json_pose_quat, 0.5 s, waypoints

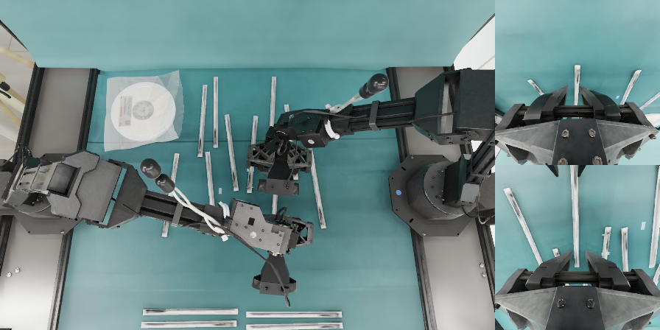R 58 -83 21, -21 3 -98, 10 100 1, 26. L -79 -83 42, 20 -5 -98, 8 100 -4, 25. Camera -156 -16 796, 29 1 -96, 1 -100 -1
{"right": {"position": [0.058, -0.083, 0.021], "rotation": [0.104, -0.047, -0.993, -0.009], "gripper": 0.026}, "left": {"position": [-0.079, -0.083, 0.042], "rotation": [0.100, 0.040, 0.994, -0.022], "gripper": 0.025}}

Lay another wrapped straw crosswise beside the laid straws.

{"right": {"position": [0.057, -0.088, 0.014], "rotation": [0.105, -0.047, -0.993, -0.005], "gripper": 0.027}, "left": {"position": [-0.077, -0.077, 0.019], "rotation": [0.103, 0.043, 0.994, -0.007], "gripper": 0.026}}
